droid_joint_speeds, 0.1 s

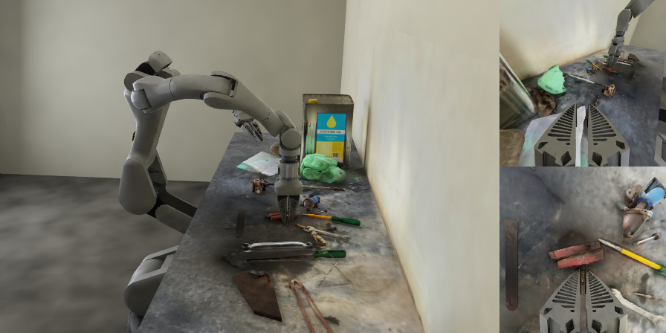R joints 38 -31 -135 -93 44 -33 47, 519 -174 17, 0 0 -100, 99 15 0, 10. L joints 131 48 -63 -121 -40 25 -63, 359 368 172, 56 -59 -58, -73 -69 0, 26. Camera 546 -1764 811, -10 93 -34, 99 11 0

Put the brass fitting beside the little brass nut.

[0.11, -0.03, 0.00, -0.06, 0.02, -0.03, 0.07, 1.00, 0.00, 0.00, 0.00, 0.00, 0.00, 0.00, 0.00, 0.78]
